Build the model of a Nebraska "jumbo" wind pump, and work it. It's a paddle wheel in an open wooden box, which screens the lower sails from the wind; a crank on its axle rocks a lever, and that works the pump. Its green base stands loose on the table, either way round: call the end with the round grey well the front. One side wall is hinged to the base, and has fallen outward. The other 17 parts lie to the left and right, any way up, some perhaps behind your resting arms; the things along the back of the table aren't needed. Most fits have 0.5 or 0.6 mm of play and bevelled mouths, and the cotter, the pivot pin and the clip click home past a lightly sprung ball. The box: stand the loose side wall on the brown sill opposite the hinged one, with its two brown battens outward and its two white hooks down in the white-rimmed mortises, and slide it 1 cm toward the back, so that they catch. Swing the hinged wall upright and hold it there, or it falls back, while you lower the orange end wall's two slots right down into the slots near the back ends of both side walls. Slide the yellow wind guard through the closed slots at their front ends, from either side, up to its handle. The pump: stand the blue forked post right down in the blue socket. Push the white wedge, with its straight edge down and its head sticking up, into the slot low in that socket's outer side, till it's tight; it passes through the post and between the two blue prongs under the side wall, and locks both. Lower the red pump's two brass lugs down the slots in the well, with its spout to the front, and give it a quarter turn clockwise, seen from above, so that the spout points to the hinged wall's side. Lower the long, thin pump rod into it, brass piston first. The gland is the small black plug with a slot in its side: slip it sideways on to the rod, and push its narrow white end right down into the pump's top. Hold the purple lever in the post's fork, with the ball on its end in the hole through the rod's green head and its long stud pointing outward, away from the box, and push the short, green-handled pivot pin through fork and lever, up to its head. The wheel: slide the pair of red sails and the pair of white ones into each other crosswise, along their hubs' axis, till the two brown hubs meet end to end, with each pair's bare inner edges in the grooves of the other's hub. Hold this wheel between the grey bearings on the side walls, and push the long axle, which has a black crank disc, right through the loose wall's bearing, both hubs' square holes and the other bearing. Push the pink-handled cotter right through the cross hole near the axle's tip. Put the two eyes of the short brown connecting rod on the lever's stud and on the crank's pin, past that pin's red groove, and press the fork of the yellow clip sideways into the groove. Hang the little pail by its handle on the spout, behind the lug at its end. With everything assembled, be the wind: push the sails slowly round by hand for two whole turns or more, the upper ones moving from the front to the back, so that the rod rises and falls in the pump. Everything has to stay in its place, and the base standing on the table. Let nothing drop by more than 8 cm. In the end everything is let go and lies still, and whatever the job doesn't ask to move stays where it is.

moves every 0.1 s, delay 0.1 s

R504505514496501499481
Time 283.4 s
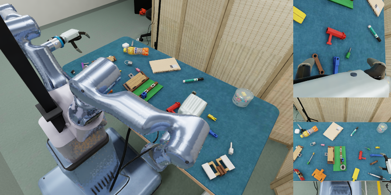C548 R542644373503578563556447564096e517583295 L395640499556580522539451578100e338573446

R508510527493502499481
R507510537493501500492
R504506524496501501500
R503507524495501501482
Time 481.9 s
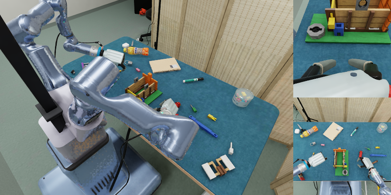C548 R516678397445568548567501575024e516596304 L453659456524597505596477483018e387568465

R526500490491500490500 L487491518492487498500
R524498492493500492500 L488493517495490499500
R525497493492500492500 L489493516495490499500
R528499490490500490500 L487491518493487498500
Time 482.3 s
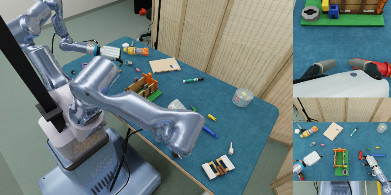C548 R527678393455581538567502574024e519590305 L449656463526597499597474501018e382567465

R523498492493501492500 L488493517495489498500
R523499492493501492500 L488493516494489498500
R527500490490500490500 L487492518492488498500
R524498492493500492500 L489493517495490499500
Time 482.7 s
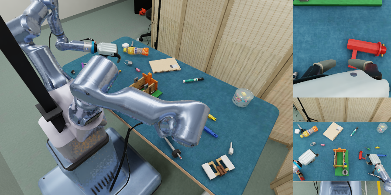C548 R536678389466590529568502574024e522586308 L445653468528596495595473517018e379565464

R523498492493500492505 L488493516495489499500
R528501489490500489505 L487491517493487498500
R525499492492501491500 L488493516495490498500
R524499492492501492500 L489493516495490498500
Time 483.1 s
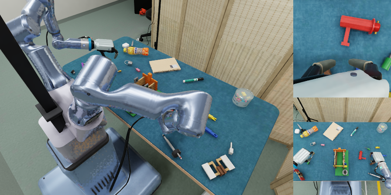C548 R546678385478596519568501573025e524582312 L441651475531595492591473532018e375563464

R529500489490500490500 L487492519493487498500
R525499492493500491500 L488493517494489499500
R523499493493500491500 L493497508498495500500
R523500491492500491500 L498500501
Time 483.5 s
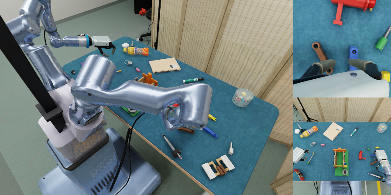C548 R558678380493600505568501573026e525580316 L437648480534593489585474545018e373561463

R523500493493501492500
R512501496496500496500
R509501498497500497500
R510501497496500496500
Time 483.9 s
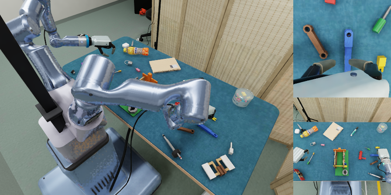C548 R564678378500600499569501573026e525579318 L437648480534593489585474545018e372561463

R510500497496500496500
R507500498497500497500
R507501499497500497500
R506501499497499498500
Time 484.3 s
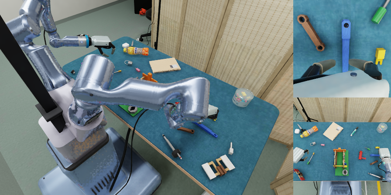C548 R568678376506600494569501572026e526580320 L437648480534593489585474546018e372561463

R505501499498499498500
R505501498498500498500
R505501499498500498500
hold
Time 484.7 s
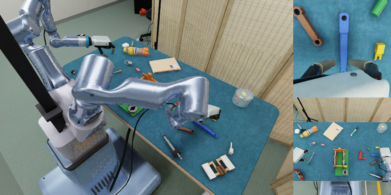C548 R571678375509599491569500572026e526580321 L437648480534593489585474546018e372561463

hold
R498501502
R498501502
hold
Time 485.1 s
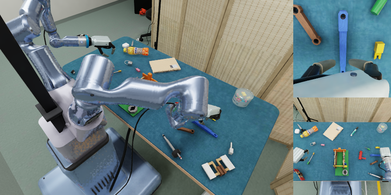C548 R570678375509599491569501572026e526580321 L437648480534593489585474546018e372561463

hold
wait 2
R500510500
R500518500
R499520499
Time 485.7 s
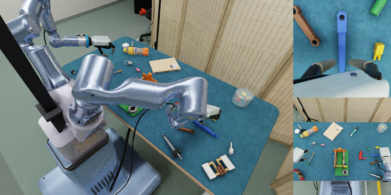C548 R571682376509599491569500572026e525583322 L437648480534593489585474546018e372561463

R499514498
R500511498
R500511498
R500510498
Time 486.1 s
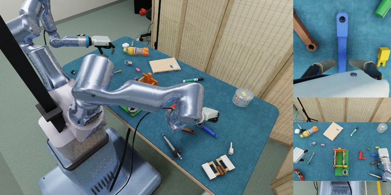C548 R571686376509599491569500572026e524587323 L437648480534593489585474546018e372561463

R500509498
R501508498
R500509498
R500508499
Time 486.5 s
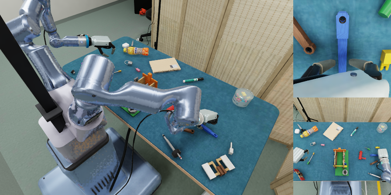C548 R571689375509599491569500572026e523590323 L437648480534593489585474546018e372561463

R500505499
R500502498
hold
hold
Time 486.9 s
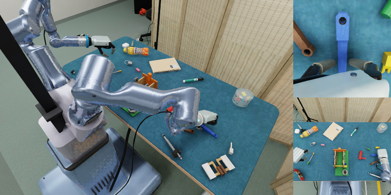C548 R571690375509599491569501573026e523591323 L437648480534593489585474546018e372561463

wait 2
R500500499500500500472
R500500500500500500472
R500500500500500500489
R500500500500500500489
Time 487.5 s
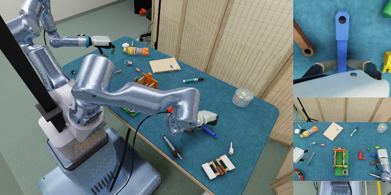C548 R571691375509599491569501573015e523590323 L437648480534593489585474546018e372561463

R500500500500500500489
R500485500
R500470500
R504475501
R504489502
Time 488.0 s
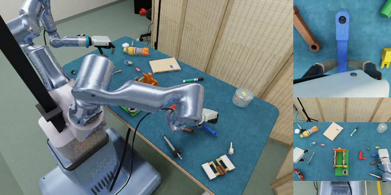C548 R571683375509599491569501572015e525585322 L437648480534593489585474546018e372561463

hold
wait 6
R494483514505500505490
R488467528510500510490
R488466534511499510490
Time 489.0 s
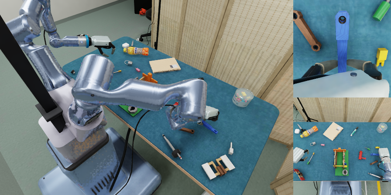C548 R568677380501600498569501572015e525580321 L437648480534593489585474546019e372561463

R487476530510500510490
R486485523509500509490
R486485523510500509490
R483486524510499511490
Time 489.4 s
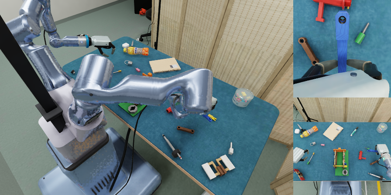C548 R561668392485598514569500573015e526573320 L437648480534593489585474546019e372561463

R485489519508499509490
R484489519508499509490
R480488521510500511490
R483490517508500508490
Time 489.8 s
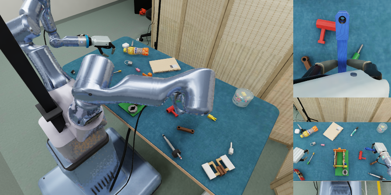C548 R554664401472592526568500573015e526573318 L437648480534593489585474546019e372561463

R482492515509500508490
R477491518511500511490
R480494514508499509490
R478494513508499509490
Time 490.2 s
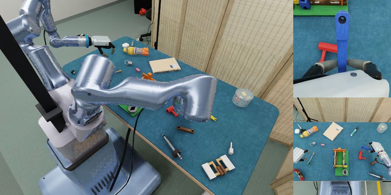C548 R547660407461584537568500573015e525576315 L437648480534593489585474546019e372561463

R474492515511500511490
R477494512508500509490
R477495511508500509490
R472493513511500511490
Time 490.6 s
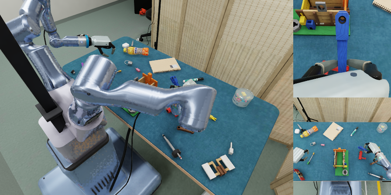C548 R539657412451574546568499573015e524580311 L437648480534593489585474546019e372561463

R475497510508499509490
R475497508508500509490
R471494510511500511490
R472497507509500509490
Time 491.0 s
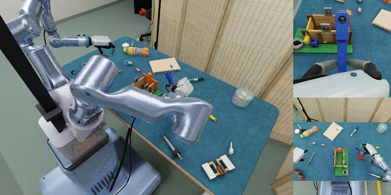C548 R527655416441559555568499574015e520588308 L437648480534593489585474546019e372561463

R473499506508500508490
R469497507510500511490
R471498505509500510490
R471501503508500509490
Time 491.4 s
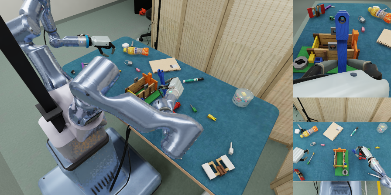C548 R514654419433542562567499574015e513601303 L437648480534593489585474546019e372561463

R471501504509500509490
R471503503508500508490
R483502501504500504490
R487505500503500503490
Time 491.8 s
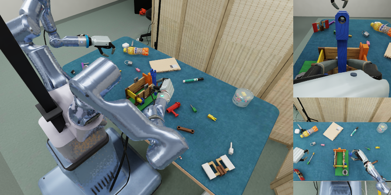C548 R505654420429530564567499574015e506608301 L437648480534593489585474546019e372561463

R488506500504501504490
R487509499503500503490
R491507500503500502490
R493505500
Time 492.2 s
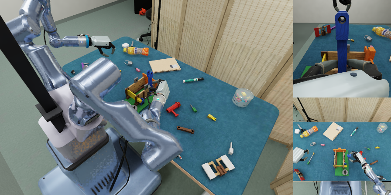C548 R500657420428523566567498574015e503612301 L437648480534593489585474546019e372561463

R492504500502500501490
R493503500502501502490
R494505500501500502490
R494504500502500502490
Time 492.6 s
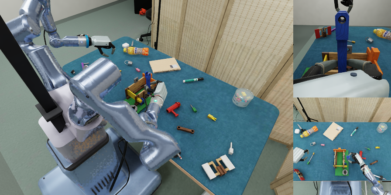C548 R498658420428519566567499574015e502613302 L437648480534593489585474546019e372561463

R496503500
R498501501
hold
hold
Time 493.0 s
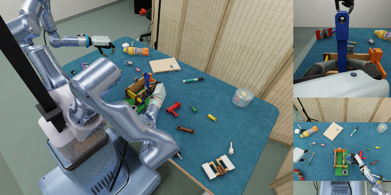C548 R496658420428519566567498574015e501614301 L437648480534593489585474546019e372561463

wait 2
R493489497
R485477493
R481486491501499503490
R484501490500499504490
R486509491
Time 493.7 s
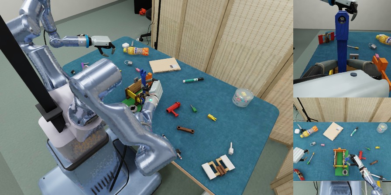C548 R490654418426518565566499575015e499614298 L437648480534593489585474546019e372561463

R493508495
R496509498
R499510499
R498508500
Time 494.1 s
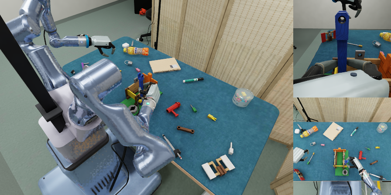C548 R489658416426518565566499575015e498614298 L437648480534593489585474546019e372561463

R499507500
R498508500
R499508500
R499504500
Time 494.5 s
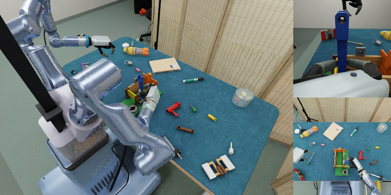C548 R488661416426518565566499575015e498615300 L437648480534593489585474546019e372561463

hold
hold
hold
R498501500
R498502501500499500490
